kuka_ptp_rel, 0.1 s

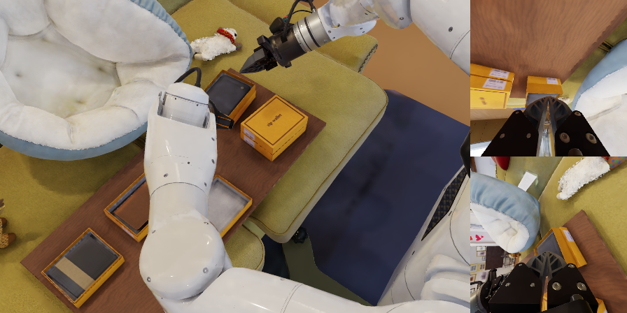R joints 3 -68 -117 -59 -157 29 67, 577 -321 116, 62 55 -55, -25 -53 -81, 0. L joints 18 -80 2 -59 125 -32 19, 573 -154 122, 33 -56 -76, 92 36 14, 0. Camera 114 362 974, 32 -45 -83, -81 -59 0

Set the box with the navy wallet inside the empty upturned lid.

R: PTP_REL {A1 -0.86, A2 0.72, A3 0.23, A4 2.08, A5 0.17, A6 1.61, A7 -0.29}
L: PTP_REL {A1 -0.10, A2 -1.30, A3 0.08, A4 1.75, A5 0.10, A6 0.35, A7 0.50}
